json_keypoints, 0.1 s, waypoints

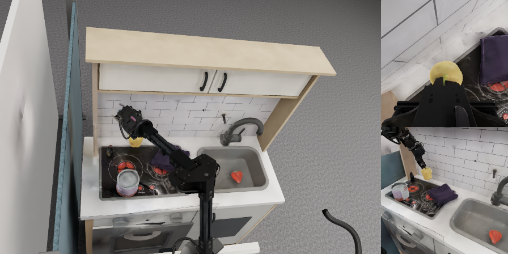R 390 130 163, 28 -24 -93, -65 -76 0, 3. Camera -191 261 948, 58 -31 -76, -21 -95 22
{"arm": {"points": [356.3, 159.1, 274.7, 397.7, 138.3, 163.5, 383.1, 121.2, 163.5]}}

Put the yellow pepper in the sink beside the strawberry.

{"arm": {"points": [354.8, 152.3, 280.4, 395.1, 132.1, 168.7, 382.2, 116.8, 168.6]}}
